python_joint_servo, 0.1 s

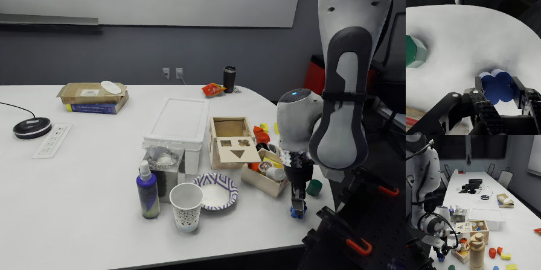R joints 5 41 -8 -150 -22 177 -5, 290 -24 36, -25 -11 -96, -40 92 0, 39. Camera 166 518 592, 58 -59 -56, -70 -71 3
arm.servo_j([0.087, 0.720, -0.142, -2.614, -0.376, 3.081, -0.090])
arm.gripper.move(0.039)

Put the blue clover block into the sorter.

arm.servo_j([0.088, 0.670, -0.140, -2.647, -0.377, 3.060, -0.089])
arm.gripper.move(0.000)
